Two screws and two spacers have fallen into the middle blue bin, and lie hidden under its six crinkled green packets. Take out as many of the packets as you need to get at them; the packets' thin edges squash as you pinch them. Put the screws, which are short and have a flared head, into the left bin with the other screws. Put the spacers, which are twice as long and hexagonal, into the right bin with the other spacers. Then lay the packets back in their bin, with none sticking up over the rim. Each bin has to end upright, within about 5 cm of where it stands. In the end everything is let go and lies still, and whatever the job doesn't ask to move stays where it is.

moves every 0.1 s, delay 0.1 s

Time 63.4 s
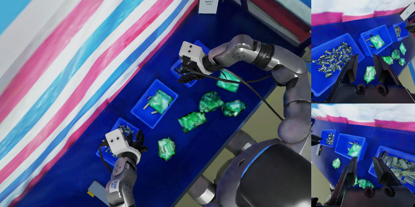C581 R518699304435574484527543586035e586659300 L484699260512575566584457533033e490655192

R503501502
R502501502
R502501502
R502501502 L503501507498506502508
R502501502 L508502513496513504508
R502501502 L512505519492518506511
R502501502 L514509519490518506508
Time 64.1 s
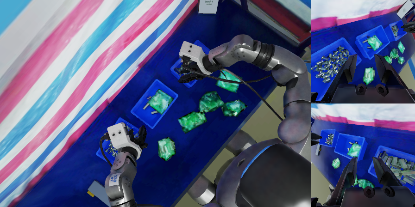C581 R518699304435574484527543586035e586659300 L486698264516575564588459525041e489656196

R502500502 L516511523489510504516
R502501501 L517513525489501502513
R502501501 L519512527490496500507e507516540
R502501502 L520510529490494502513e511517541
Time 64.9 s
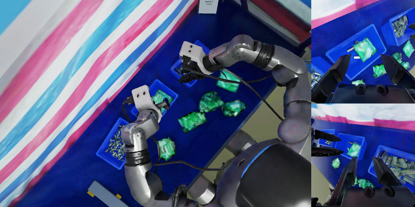C581 R518699304435574484528543586035e586659299 L500705284513588545591471531071e494665224

L506522513493484511500
L501526506494483511500
L498527501496483511500e524526505
L500526503497484512500e527525506
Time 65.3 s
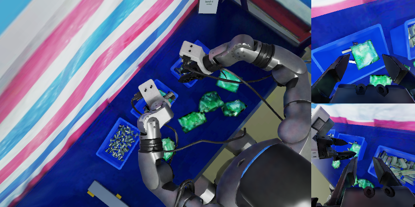C581 R518699304435574484528543586035e586659299 L502715288494593536584485553075e501672230

L499522502498489509500
L495517502500494507500
L500510502500500504500
L503505503500502503500
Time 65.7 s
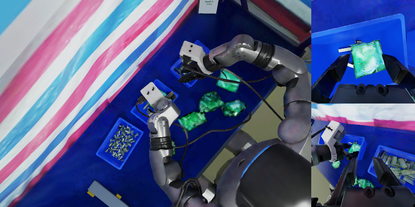C581 R518699304435574484528543586035e586659299 L501722288484593534577491563075e506677231

L504504501499503502500
L505504500
L505504499499503501500
L505503499499503501460
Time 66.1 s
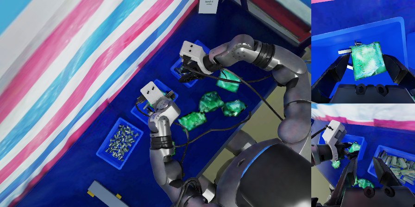C581 R518699304435574484528543586035e586659299 L501722289483593534577491563075e507677231

L506503500499503501460
L507502500499503501460
L506502500499503501460
L505493500501503501460
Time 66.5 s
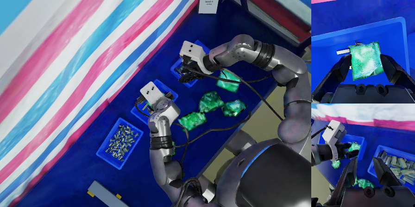C581 R518699304435574484528543586035e586659299 L501722288483593534577491563064e507677231

L505484501502503501490
L507473503510503499490e503510491
L506466505518502499490e503514484
L504462504522501499490
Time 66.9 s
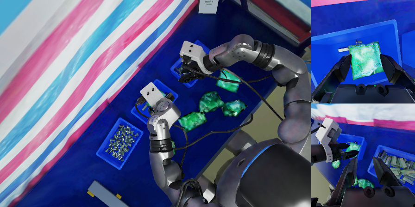C581 R519699304435574484528543586035e587659299 L502718288485591538577486562064e507679229

L502458506524501501490
L505459506524502500490
L507459506524502499490
L507471506517502499490
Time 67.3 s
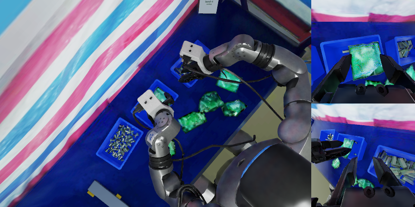C581 R519699304435574484528543586035e587659299 L500706287485579559575471559063e507683221

L507483505509502500490
L507493504503503501490
L506496503502503501490
L506497502502503501490e505502503
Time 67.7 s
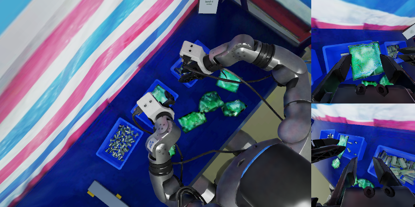C581 R519699304435574484528543586035e587659299 L501702288485573567575464556063e507684219

L506497503e505502503
L505497502
L505497503
L506497503
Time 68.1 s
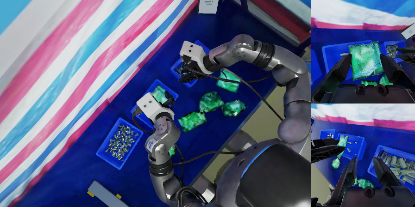C581 R519699304435574484528543586035e586659300 L501701288486572568575463555063e507685218

L506497503
L506497502
L506497503
L506497503
R494502493500496498500 L503497488500503503490
R489504485501492496500 L500497473500505505490
R485505480501489495500 L500496464501507506490
R486507479501488494500 L501494464502508506490
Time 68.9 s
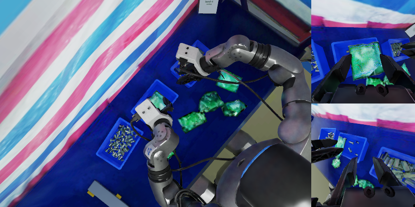C581 R516699302437576481524542588035e583659300 L499702281484573566577467555063e507685214

R486508480502488493500 L502494464502507506490
R486508479501488493500 L502494464502507506490
R486508479501488493496 L501494464502507506490
R486508480501488493500 L499494464502508506490
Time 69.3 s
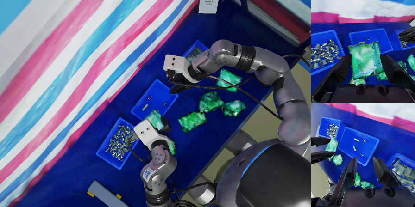C581 R510701293447580473513539591034e572658299 L496702265482572567582473551063e506685198

R486508480502488494500 L499495464502507506490
R487508480502488494500 L498496464501507506490
R487507480502488494500 L495496463501506507490
R486507481502488493500 L493497462501505508490
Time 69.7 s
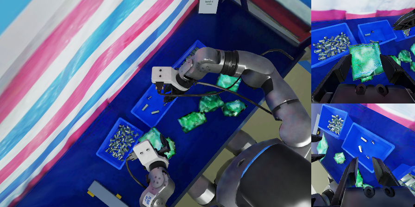C581 R505703287455583468503537593032e563657297 L496702253484571568586476545063e509682185

R486507481502488493500 L492497461500505508490e522485462
R486508482502488493500 L490498461500504509490e524480462
R487508483503488493500 L490497461500504509490
R492506491503493496500 L491508468498504509490
